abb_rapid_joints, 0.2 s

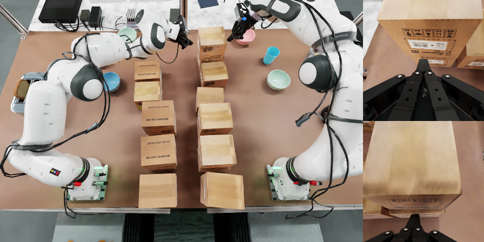R joints 9 44 4 -70 30 115 -95, 724 -254 205, -4 50 -87, 100 7 0, 0. L joints -25 52 -17 -71 -34 154 77, 705 -25 198, 24 -67 -71, -97 -19 -15, 1. Camera -96 15 1025, 36 1 -93, 0 -100 -1
T_ROB_R: MoveAbsJ [8.6,43.7,4.4,-70.3,29.7,115.2,-94.5], vmax, fine, tool0;
T_ROB_R: g_MoveTo 0.0;
T_ROB_L: MoveAbsJ [-24.5,51.9,-17.0,-70.9,-33.8,153.8,77.1], vmax, fine, tool0;
T_ROB_L: g_MoveTo 0.5;

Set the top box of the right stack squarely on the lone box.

T_ROB_R: MoveAbsJ [8.5,43.2,4.5,-71.3,29.9,115.5,-94.8], vmax, fine, tool0;
T_ROB_L: MoveAbsJ [-24.5,51.2,-16.8,-72.0,-33.8,153.7,77.0], vmax, fine, tool0;
T_ROB_L: g_MoveTo 0.0;
